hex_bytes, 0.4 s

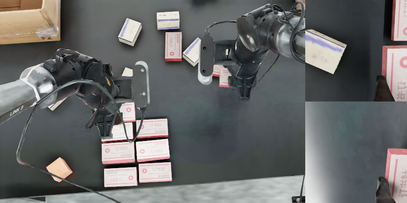R 148 786 305, -1 100 0, 7 0 100, 38. L -103 774 229, 15 99 0, 5 -1 -100, 38. Camera 853, -4 95 31, 100 4 0

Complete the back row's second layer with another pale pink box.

9EC6A17F780B7F76B6AFB7B288A8867FB7FA7FBB14
